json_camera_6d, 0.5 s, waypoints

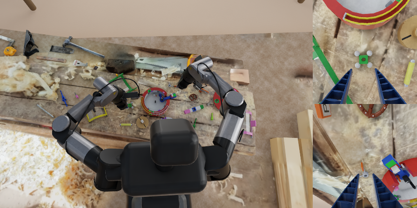R 138 -124 1308, -29 25 92, -39 85 -36, 27. L -188 -3 1269, 25 25 94, 17 94 -29, 44. Camera 1271, 1 -30 -95
{"right": {"position": [0.138, -0.124, 1.308], "rotation": [0.872, 0.468, 0.147, -0.395, 0.847, -0.356], "gripper": 0.027}, "left": {"position": [-0.188, -0.003, 1.269], "rotation": [0.953, -0.234, -0.191, 0.172, 0.940, -0.294], "gripper": 0.044}}

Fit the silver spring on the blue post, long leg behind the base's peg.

{"right": {"position": [0.141, -0.130, 1.311], "rotation": [0.936, 0.263, 0.236, -0.187, 0.935, -0.300], "gripper": 0.025}, "left": {"position": [-0.188, -0.003, 1.269], "rotation": [0.953, -0.234, -0.191, 0.172, 0.941, -0.293], "gripper": 0.045}}
